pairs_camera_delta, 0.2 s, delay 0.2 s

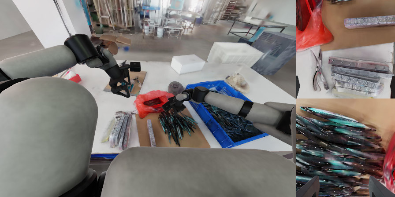R 155 88 659, -22 68 70, -53 -68 50, 49. L -97 -45 480, 38 61 69, 9 72 -68, 89. Base. Camera 676, 4 -69 -72

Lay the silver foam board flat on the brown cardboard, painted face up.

R: position x=-64 y=+38 z=-24 rotation rx=+3.0 ry=-17.0 rz=-23.0 grip=+1 | L: position x=+0 y=+0 z=+0 rotation rx=-0.1 ry=+0.0 rz=+0.0 grip=+1 | base forward=+0 left=+0 turn_left=+0.0
